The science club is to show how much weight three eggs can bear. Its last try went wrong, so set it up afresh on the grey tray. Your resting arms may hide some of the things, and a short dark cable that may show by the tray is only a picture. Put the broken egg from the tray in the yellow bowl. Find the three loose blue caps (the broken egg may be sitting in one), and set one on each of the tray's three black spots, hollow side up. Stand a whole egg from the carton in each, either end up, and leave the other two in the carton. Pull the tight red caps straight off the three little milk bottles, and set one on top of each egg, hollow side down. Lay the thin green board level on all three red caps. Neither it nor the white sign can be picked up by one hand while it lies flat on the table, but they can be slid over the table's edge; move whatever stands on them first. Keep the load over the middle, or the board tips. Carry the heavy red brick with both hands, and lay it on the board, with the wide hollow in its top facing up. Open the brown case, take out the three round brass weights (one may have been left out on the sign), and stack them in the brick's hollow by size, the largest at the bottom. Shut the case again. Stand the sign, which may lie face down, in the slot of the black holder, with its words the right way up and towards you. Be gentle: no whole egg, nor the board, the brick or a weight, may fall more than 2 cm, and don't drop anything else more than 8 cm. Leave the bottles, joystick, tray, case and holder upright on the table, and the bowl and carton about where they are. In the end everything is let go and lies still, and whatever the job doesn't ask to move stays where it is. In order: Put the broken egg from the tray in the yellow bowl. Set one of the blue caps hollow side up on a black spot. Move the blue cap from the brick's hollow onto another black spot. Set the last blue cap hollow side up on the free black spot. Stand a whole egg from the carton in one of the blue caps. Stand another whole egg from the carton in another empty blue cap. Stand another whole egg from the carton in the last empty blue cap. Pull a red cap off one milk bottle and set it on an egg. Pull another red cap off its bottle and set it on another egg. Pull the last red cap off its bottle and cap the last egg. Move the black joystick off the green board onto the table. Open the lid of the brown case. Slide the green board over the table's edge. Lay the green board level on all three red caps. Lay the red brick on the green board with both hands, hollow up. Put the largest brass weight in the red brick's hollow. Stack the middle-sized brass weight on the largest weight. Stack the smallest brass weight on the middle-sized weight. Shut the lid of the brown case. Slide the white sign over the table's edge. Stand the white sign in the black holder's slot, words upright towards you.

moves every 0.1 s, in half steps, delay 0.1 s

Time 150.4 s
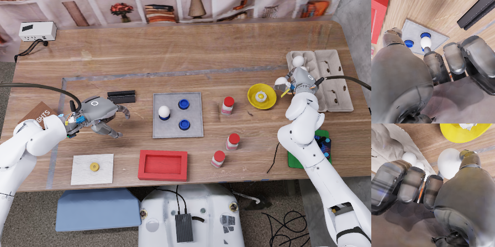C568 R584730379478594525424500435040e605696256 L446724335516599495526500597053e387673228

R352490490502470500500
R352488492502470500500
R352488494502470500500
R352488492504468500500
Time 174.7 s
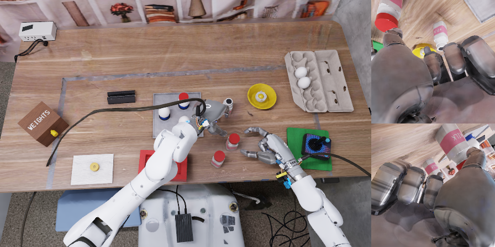C568 R554746328418553522474500403063e607696204 L536731338523597499510499599052e435707247

L535498461
L516502481e502500500
Le496498506
hold
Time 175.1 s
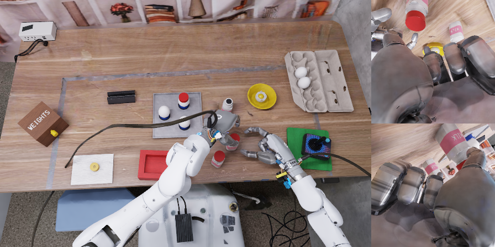C568 R554746328418553522474500403063e607697204 L542731331525597498508500600052e440709244

hold
hold
R476516504 L500528496
R451532506 L503560492
R445536508 L499572486
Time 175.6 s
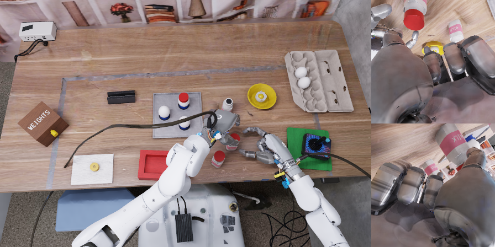C568 R551748328419553522474501403063e606698205 L542733331526597499508498600052e439709243

R453530510 L499558488
R473516508500500500460 L498528496
R488508503500500500460 L500514496
R500504502498500500480 L500504496498500500469
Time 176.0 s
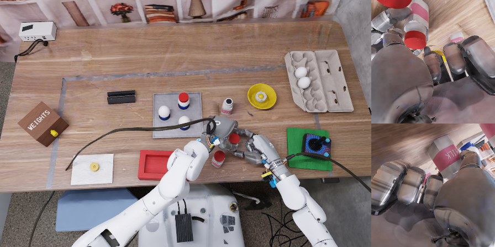C568 R544753330418553522474500403038e602701207 L542741330526597498508500600052e439710240

R500504500498500500487 L500504496498500500469
R500504500500500500487 L500502496498500500488
R500504500500500498487 L500504498498500500492
R500504498 L500504498498500500492
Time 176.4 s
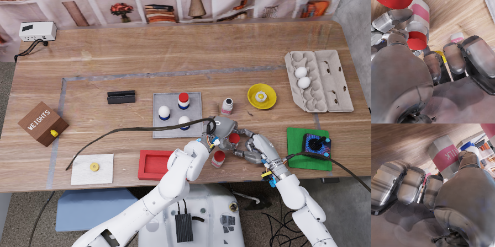C568 R544753330418553522474500403036e602701207 L542741330526597498508500600034e439710240

R500504498 L500504498498500500492
L500494496
L500486496
L502478498
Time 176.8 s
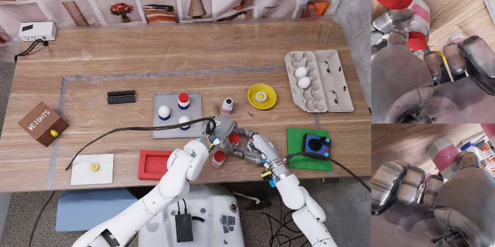C568 R543753330418553522474501403036e602701207 L542741330526597497508501600034e439710241

L502472500
L502482498
L502490500
hold
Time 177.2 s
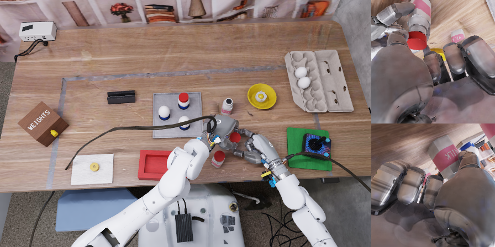C568 R543753330418553522474501403036e602701207 L542738329526597497509501600034e439710241

hold
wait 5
R502502500498500500514 L485484507
R502500500498500500508 L471468514
R502500500500500500524 L431480537502502500490
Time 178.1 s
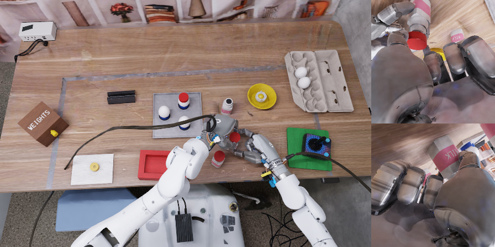C568 R544753330419554522474500403039e602701207 L541736330526597496509501600034e437709242

R498488500504500502521 L400500550
R525466494504500502511 L372514566
R551444486 L372512568502500502490
R534402473506508502500 L370514566
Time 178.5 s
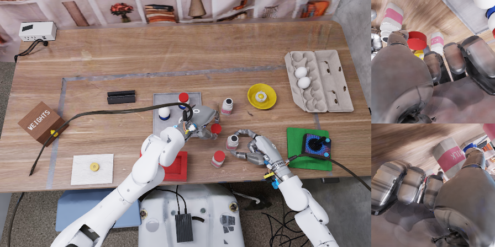C568 R548752329419554522473498404059e603699204 L523736338526596496511501599034e425705243

R501374462506518504500 L370512568504500502490
R472374452508522507500 L393510556
R464390453508522507500 L416508544
R460440453505524508505 L458504523
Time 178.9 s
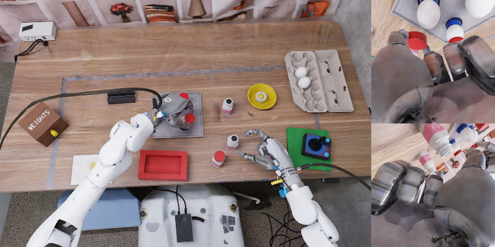C568 R549734322422553534460500408059e603692189 L501738349525597496512501599034e414699244

R458480453505524508505 L483502511
R452544446503526510500
R448580446505528510500
R453590454501520510500
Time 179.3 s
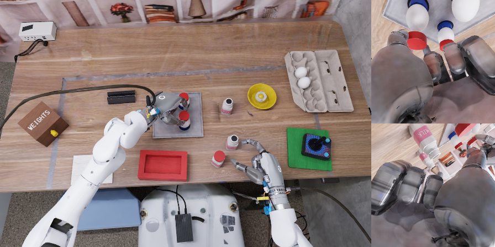C568 R543738311431549553440502420062e591690176 L498739351525597497512500599034e413698245

R458574467501514510500
R477530490504508506500
R484504499
R495484508
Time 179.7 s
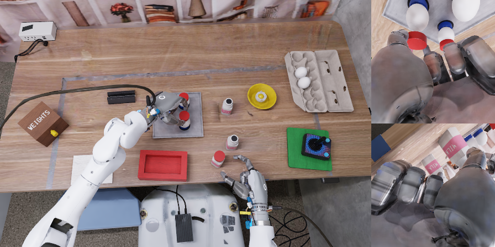C568 R538749306433548557435499424062e583693175 L498739351525597497512500599034e413698245

R496484506
R496484506
R496484506
R496484506
R496484506
R496488506
R498492504
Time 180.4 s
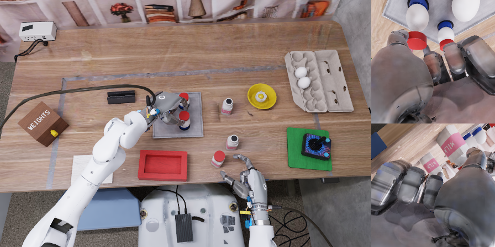C568 R538748307432547557435500424062e583693175 L498739351525597497512500599034e413698245

R500496502
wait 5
L500518500
L500538500
L502542496
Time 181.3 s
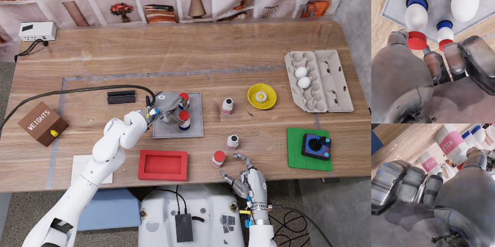C568 R538747307432546557435500424062e583693175 L497740351525597498512499599034e413698245

L505536492
L504518496498502500520
L502510496498502500520
L502502498500500500512
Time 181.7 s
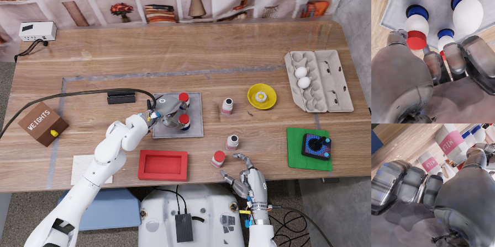C568 R538747307432546557435500424062e583693175 L497746351525597497512500599041e413699244

hold
hold
hold
hold
